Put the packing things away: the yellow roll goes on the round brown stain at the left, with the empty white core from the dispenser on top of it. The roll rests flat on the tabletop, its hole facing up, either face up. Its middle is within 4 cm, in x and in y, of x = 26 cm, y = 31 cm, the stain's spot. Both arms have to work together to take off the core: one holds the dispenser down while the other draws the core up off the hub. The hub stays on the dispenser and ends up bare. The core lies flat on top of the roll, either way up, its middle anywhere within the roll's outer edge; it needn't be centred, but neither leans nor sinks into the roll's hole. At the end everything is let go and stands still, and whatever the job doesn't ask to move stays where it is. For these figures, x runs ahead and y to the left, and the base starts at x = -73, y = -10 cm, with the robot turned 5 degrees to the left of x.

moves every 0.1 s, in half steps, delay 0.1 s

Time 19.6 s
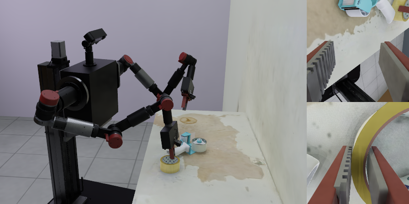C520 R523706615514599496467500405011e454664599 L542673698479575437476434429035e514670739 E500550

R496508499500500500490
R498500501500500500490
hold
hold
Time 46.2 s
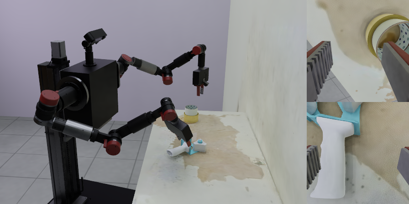C520 R539691628533585542562514423061e456666588 L573675767501600499445500416040e520641785 E500550

hold
hold
hold
hold
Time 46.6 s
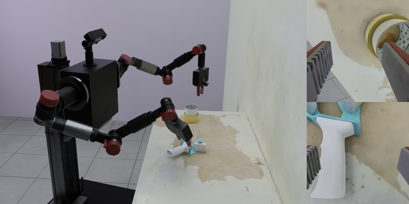C520 R539691628533585542562514423061e456666588 L573675767501600499445500416040e520641785 E500550

hold
hold
hold
hold
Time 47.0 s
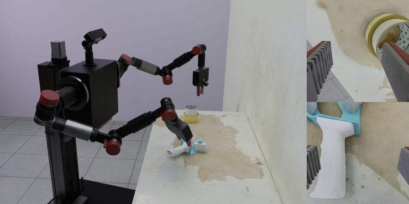C520 R539691628533585542562514423061e456666588 L573675767501600499445500416040e520641785 E500550

done
